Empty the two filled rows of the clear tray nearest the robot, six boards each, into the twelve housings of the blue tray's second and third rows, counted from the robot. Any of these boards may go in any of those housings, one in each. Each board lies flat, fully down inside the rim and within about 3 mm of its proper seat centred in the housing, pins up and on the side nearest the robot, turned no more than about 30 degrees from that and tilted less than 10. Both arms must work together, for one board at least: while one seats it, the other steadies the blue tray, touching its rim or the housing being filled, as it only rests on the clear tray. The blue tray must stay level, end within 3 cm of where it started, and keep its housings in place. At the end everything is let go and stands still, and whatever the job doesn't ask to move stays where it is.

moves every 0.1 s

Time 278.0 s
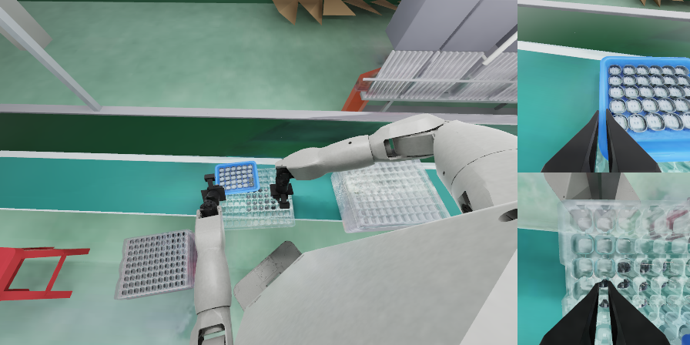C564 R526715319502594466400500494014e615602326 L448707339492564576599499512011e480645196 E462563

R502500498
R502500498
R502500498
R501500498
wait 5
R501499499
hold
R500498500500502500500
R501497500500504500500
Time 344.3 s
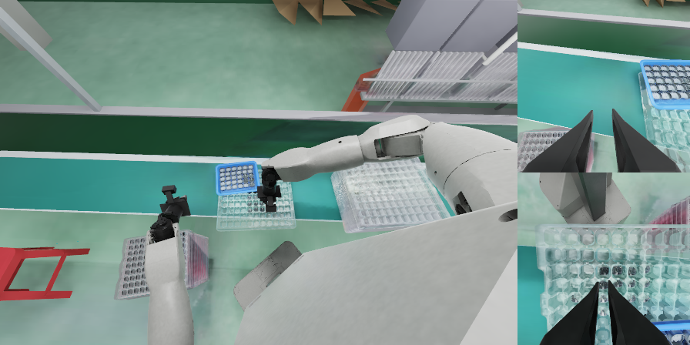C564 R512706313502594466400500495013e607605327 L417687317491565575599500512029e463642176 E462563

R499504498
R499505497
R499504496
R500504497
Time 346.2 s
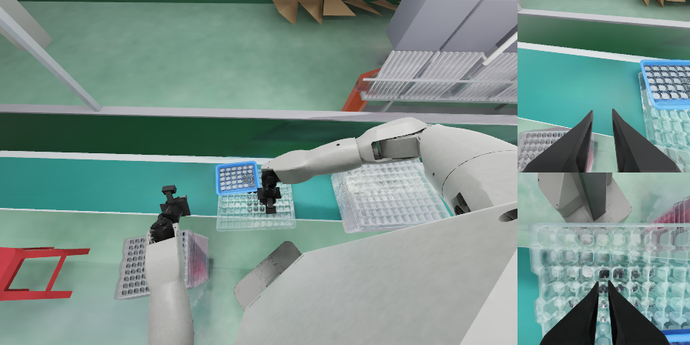C564 R512710313502594466400500495013e606607326 L417687317491565575599500512029e463642176 E462563

R501505496
R501504495
R500503495
R499503496
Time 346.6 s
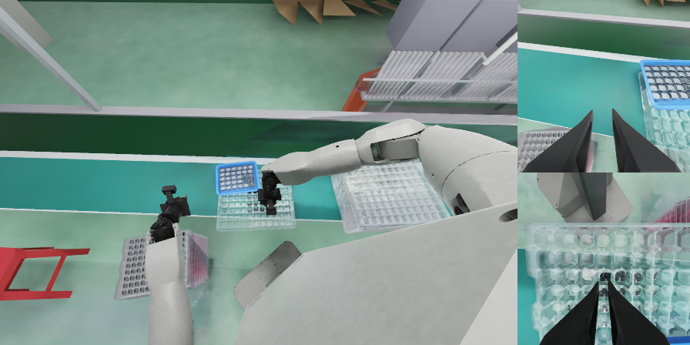C564 R512711312502594466400500495013e606607326 L417687317491565575599500512029e463642176 E462563

R499502497
R499500497
R500499498
hold
R500499498
hold
R500499498
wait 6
R499500500
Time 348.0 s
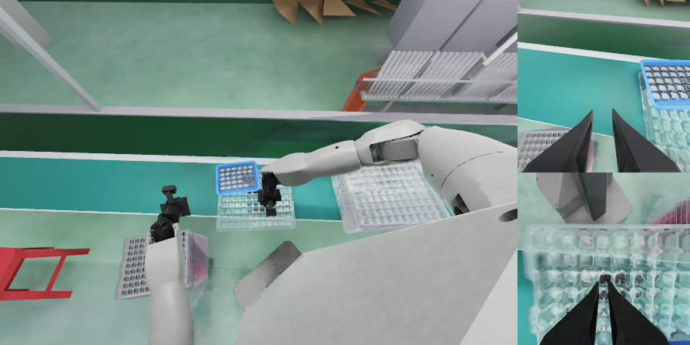C564 R512712311502594466400500495013e606608325 L417687317491565575599500512029e463642176 E462563

R499501498
R499502497
R500503497
R500504498
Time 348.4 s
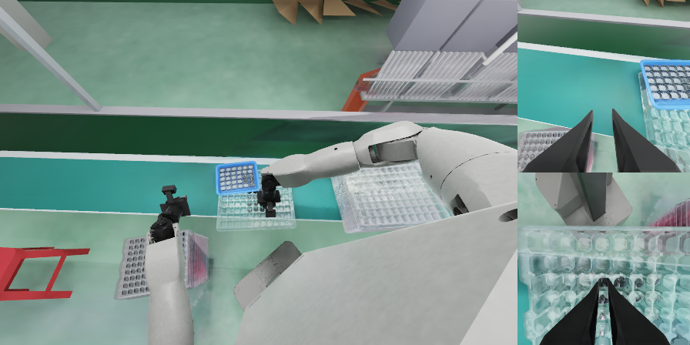C564 R512714310502594466400500495013e605609325 L417687317491565575599500512029e463642176 E462563

R500504499
R499503499
R499502499
R500501500
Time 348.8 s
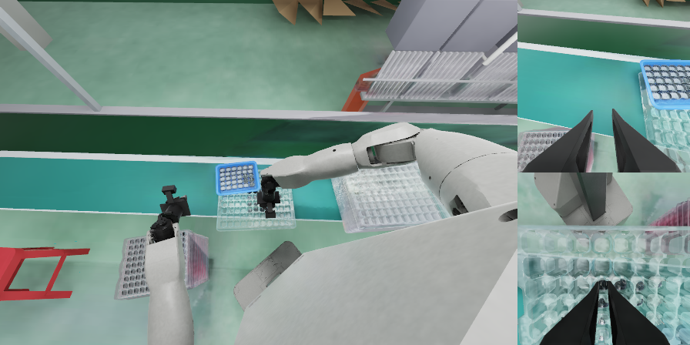C564 R511715309502594466400500495013e604609324 L417687317491565575599500512029e463642176 E462563

R500500500
hold
hold
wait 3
R500499501500500500487
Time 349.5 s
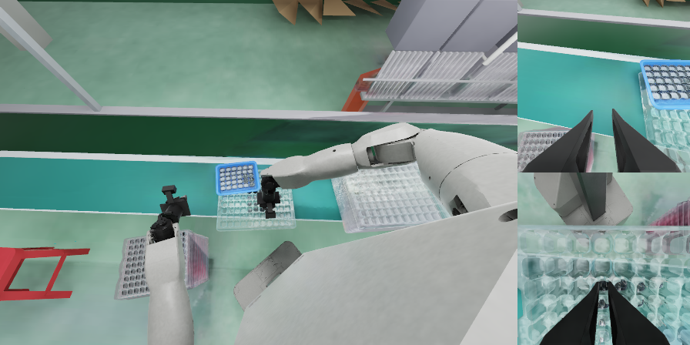C564 R511716309502594466400500495011e604609324 L417687317491565575599500512029e463642176 E462563

R500499500500500500487
R500499500500500500494
R500499500500500500494
R500498500500500500494
R500497503
R500495505
R500494506
R501494506
R502491505
R501487505500501500494
R502481506
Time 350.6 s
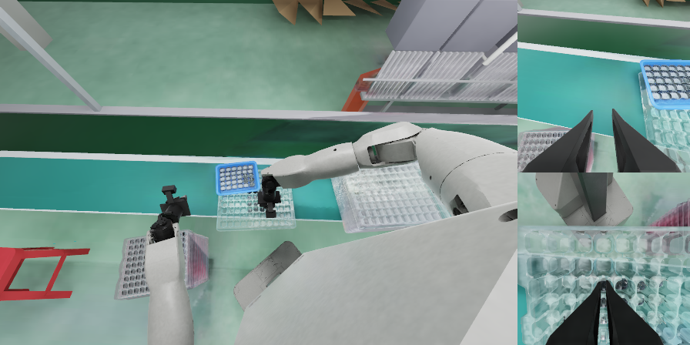C564 R512714309502594465400501495008e605608325 L417687317491565575599500512029e463642176 E462563

R501476505
R499470505
R499466506500499501494
R491464513
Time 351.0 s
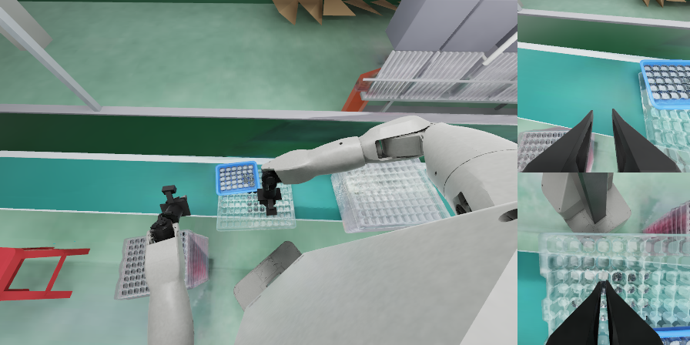C564 R512704310503594465400501494008e607605327 L417687317491565575599500512029e463642176 E462563

R482463519500498501494
R474474526
R471486530
R474495525501499500494
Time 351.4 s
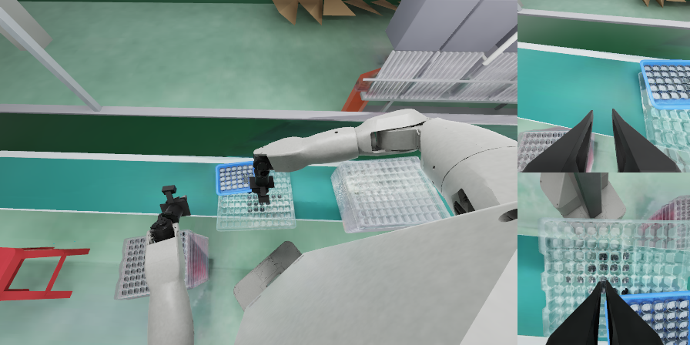C564 R503696321502594466400499494008e602603331 L417687317491565575599500512029e463642176 E462563

R475495523
R473496524
R474496523499499500494
R474495524
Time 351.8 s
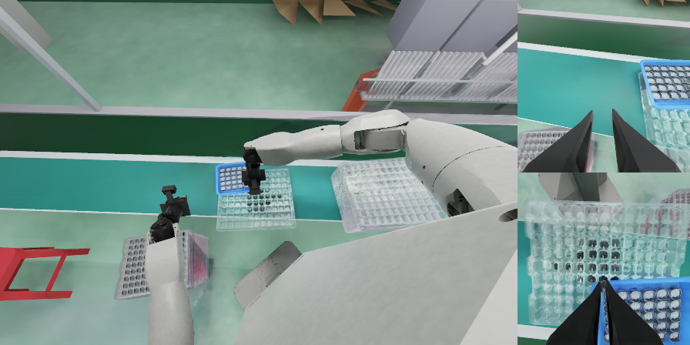C564 R496697328504594466400501492008e593605332 L417687317491565575599500512029e463642176 E462563

R472494525500498501494
R473494525
R472494524
R473495523
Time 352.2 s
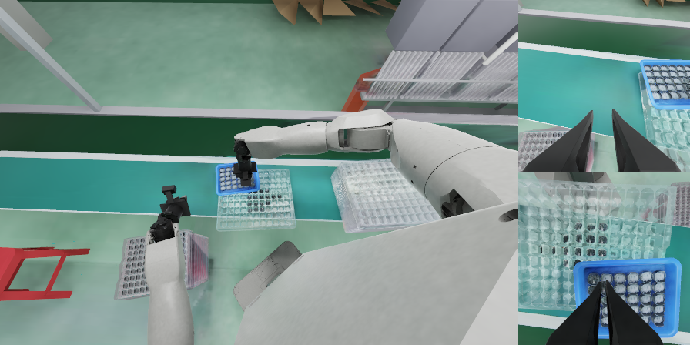C564 R485697339504594466400501490008e581606333 L417687317491565575599500512029e463642176 E462563

R476496521500499500494
R479498516
R482500512
R486501509
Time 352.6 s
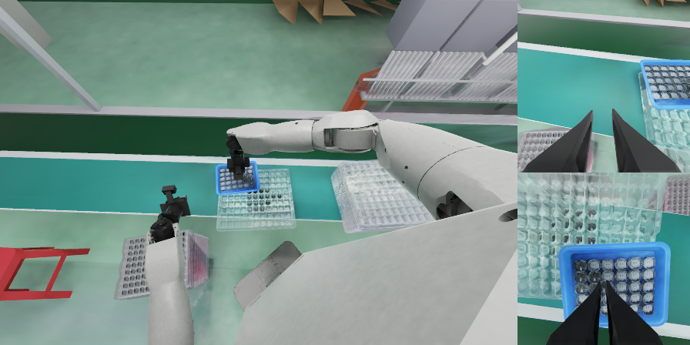C564 R478698345505594466401501489008e572606333 L417687317491565575599500512029e463642176 E462563

R490499506
R496501502
R499502499
R501503498
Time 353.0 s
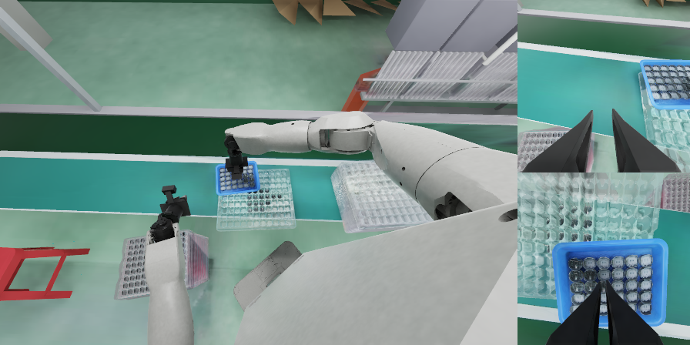C564 R476699346504594466401501490008e569607332 L417687317491565575599500512029e463642176 E462563

R501503498
R501503498
R501503497
R501503497
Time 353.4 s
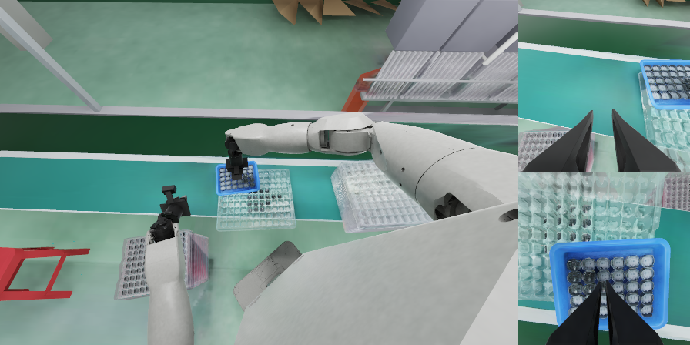C564 R476700346504594466400500490008e569607332 L417687317491565575599500512029e463642176 E462563

R500501498
hold
R500498500
R500498501
R500498501
R500498501
R500498500
R500497500
R500498500
hold
R500498501
R500498500
hold
R501501498
R501503497
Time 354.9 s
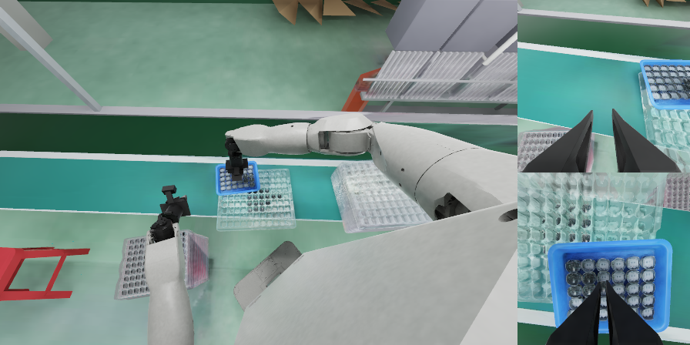C564 R476701345504594466401500490008e569608332 L417687317491565575599500512029e463642176 E462563

R501505496
R501506495
R501506495
R500506496
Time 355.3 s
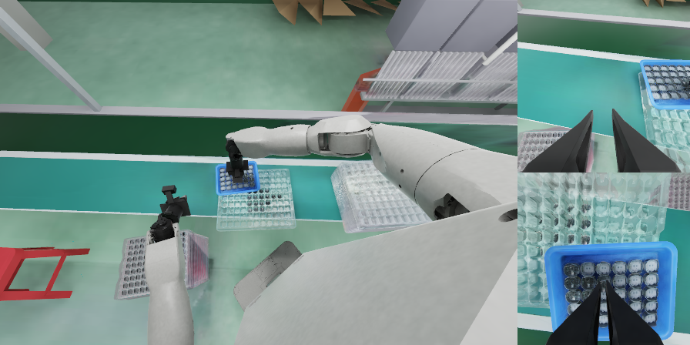C564 R476704344504594466401500490008e569608331 L417687317491565575599500512029e463642176 E462563

R500503498
hold
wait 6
R500501499
R500502498
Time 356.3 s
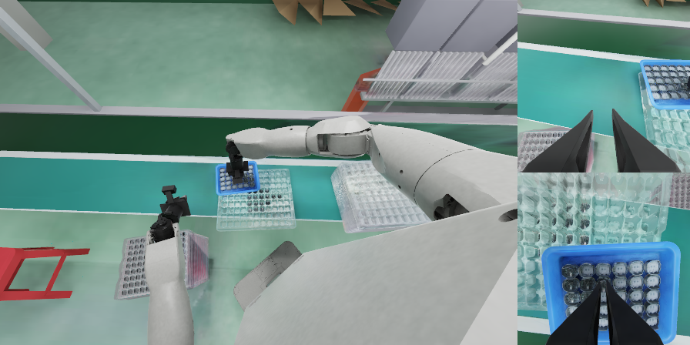C564 R476705343504594466401500490008e568609330 L417687317491565575599500512029e463642176 E462563

R500503499
R500503499
R500502500
R500502500
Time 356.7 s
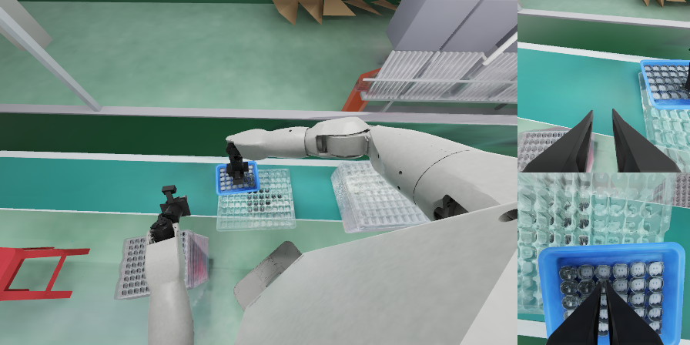C564 R476706343504594466401500490008e568609330 L417687317491565575599500512029e463642176 E462563

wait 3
R500498500
R500498500
R500498500
R500498500
R500498500
R500498500
R500498501
R500498501
R500498500
R500498500
R500498501500499500514
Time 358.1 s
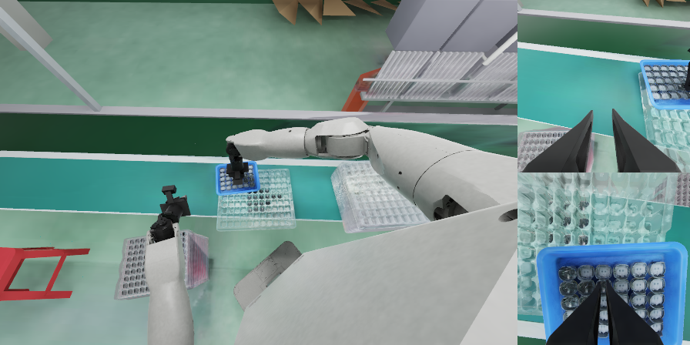C564 R476707343504594466401500490008e567610330 L417687317491565575599500512029e463642176 E462563

R500498501500500500507
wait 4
R500496501
R500495503
R500488504
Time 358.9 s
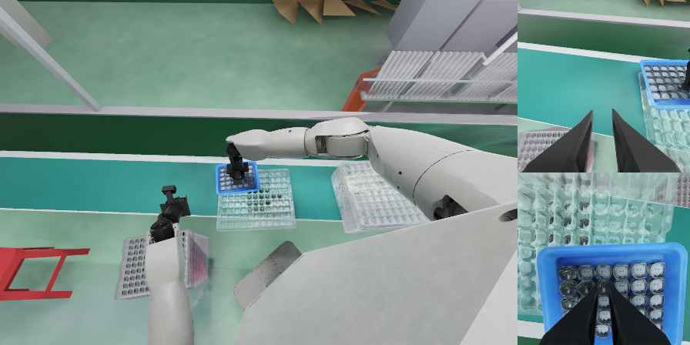C564 R476707343504594466401500489014e568609330 L417687317491565575599500512029e463642176 E462563

R500483504
R512484495
R525488489501502500500
R530493489
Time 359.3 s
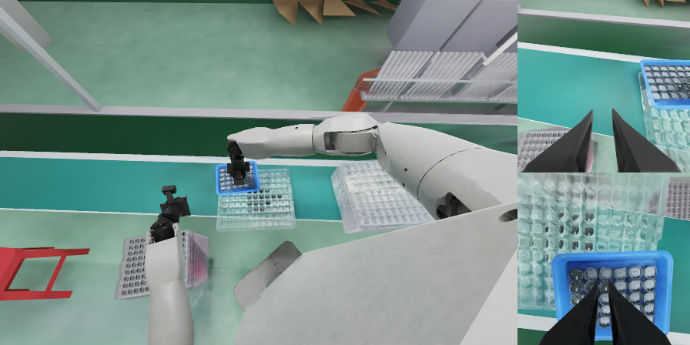C564 R478701341503594466401499489014e573608332 L417687317491565575599500512029e463642176 E462563

R535500487
R536502483499502499500
R533502481
R534502483
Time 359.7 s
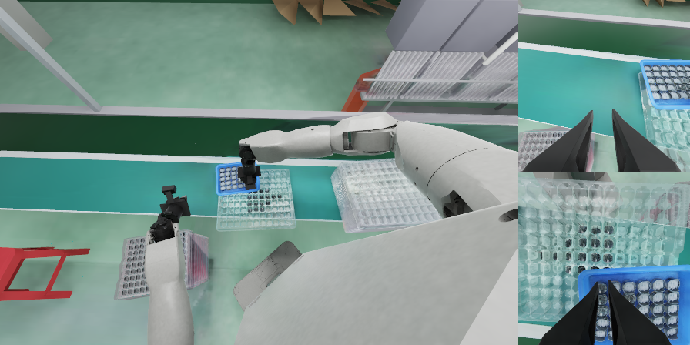C564 R492701334503594465400500491014e587606332 L417687317491565575599500512029e463642176 E462563

R535500483500502500500
R532499484
R534501484
R531502484501502499500
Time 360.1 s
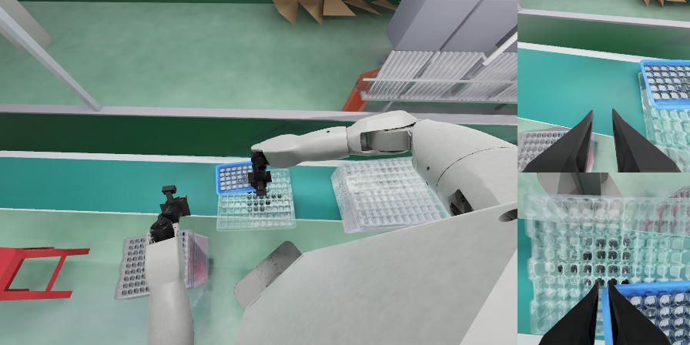C564 R503701327502594466400499493014e599604331 L417687317491565575599500512029e463642176 E462563

R528502484
R518502491
R513505494
R509507493
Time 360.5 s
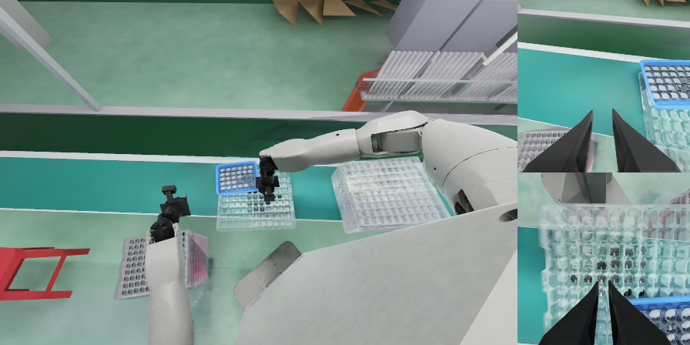C564 R510704323502594466400500494014e605603329 L417687317491565575599500512029e463642176 E462563

R509507492500502500500
R508505492
R507506495
R504506498
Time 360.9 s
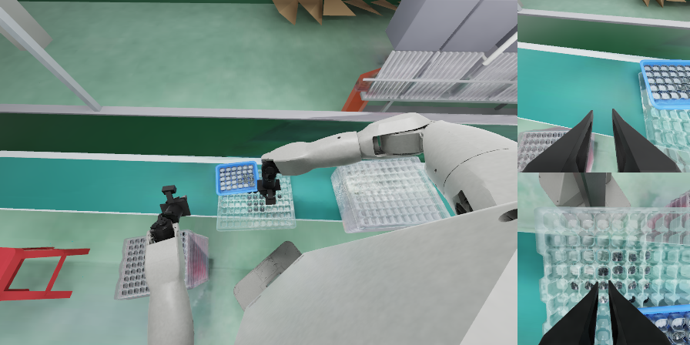C564 R511706321501594466400500495014e606604328 L417687317491565575599500512029e463642176 E462563

R500506498
R500506498
R500505496
R500505496
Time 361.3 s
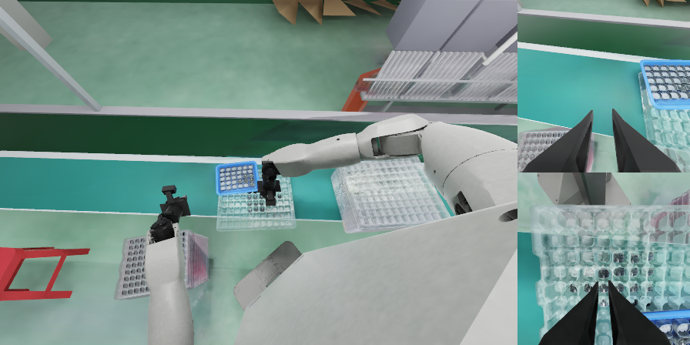C564 R512708320501594466400500496014e606605328 L417687317491565575599500512029e463642176 E462563

R501503498
hold
hold
hold
R500505498
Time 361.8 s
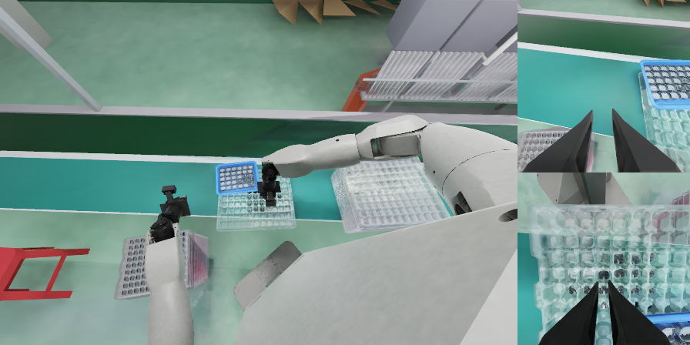C564 R512709320501594466400500496014e606606327 L417687317491565575599500512029e463642176 E462563

R500511496
R501512493
R501509492
R500506494
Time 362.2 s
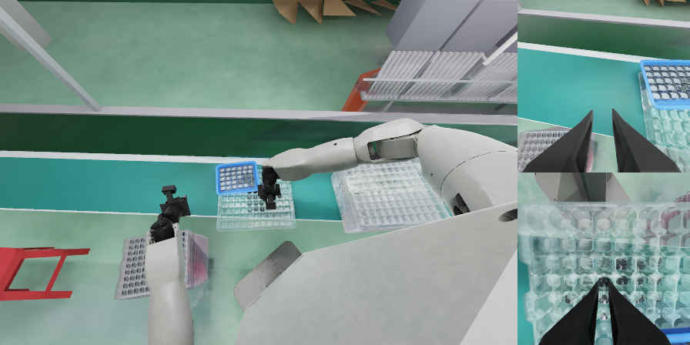C564 R512714318501594466400500496014e605607326 L417687317491565575599500512029e463642176 E462563

R500504497
R500503499
R500503499
R501503499
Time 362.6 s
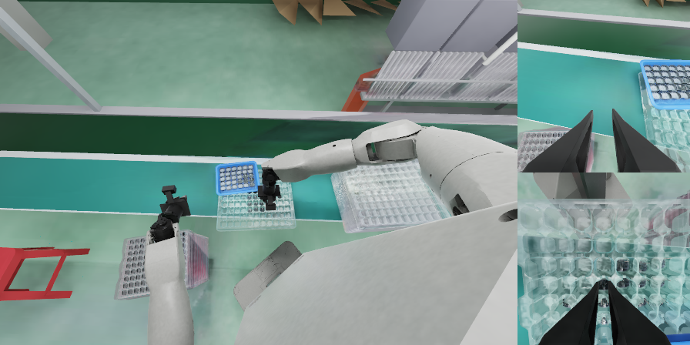C564 R512715317501594466400500496014e604608326 L417687317491565575599500512029e463642176 E462563

hold
R500500499499499500486
R500499499500499500486
R500499499500500500494
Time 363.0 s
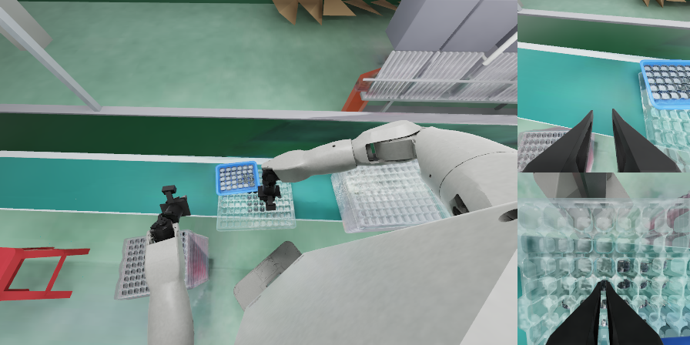C564 R512716317501594466400500496008e604608326 L417687317491565575599500512029e463642176 E462563

R500499499500500500494
R500499499500500500494
R500497502
R500496505
R500495506
R500495507
R500492505
R499488504
